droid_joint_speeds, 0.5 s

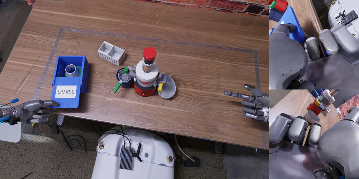R joints -54 -70 -3 -83 65 -58 52, 463 -318 200, 6 98 18, -7 -18 98, 92, tips -65 -112 232, -66 -220 232, -20 -138 138, 3 -141 131, 16 -149 122. L joints 99 63 -25 -102 -70 48 -22, 346 338 87, 16 -99 -1, -1 1 -100, 6, tips -64 163 207, -63 176 209, -36 150 119, -14 155 117, 2 161 108. Camera 187 0 810, 36 6 -93, 17 -99 0

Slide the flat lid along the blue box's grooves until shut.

[0.00, 0.00, 0.00, 0.00, 0.00, 0.00, 0.00, 0.00, 0.000, 0.000, 0.000, 0.000, 0.000, 0.000, 0.000, 0.000, 0.000, 0.000, 0.000, 0.000, 0.000, 0.000, 0.000, -0.17, 0.06, 0.14, 0.09, -0.02, 0.01, -0.01, 1.00, 0.000, 0.000, 0.000, 0.000, 0.000, 0.000, 0.000, 0.000, 0.000, 0.000, 0.000, 0.000, 0.000, 0.000, 0.000]
